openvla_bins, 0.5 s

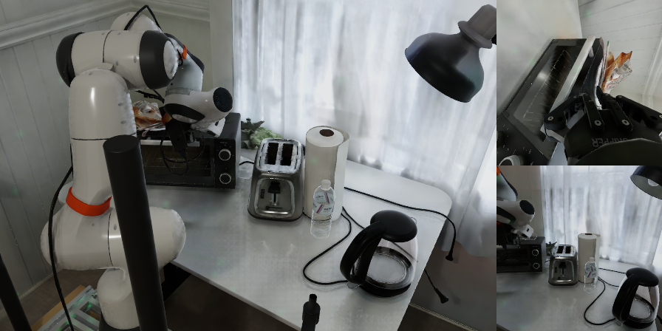R -246 -122 1473, -53 17 83, -37 -93 -5, 20. Camera 923, 0 -84 -54

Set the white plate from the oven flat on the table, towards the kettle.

120 127 138 128 128 128 58
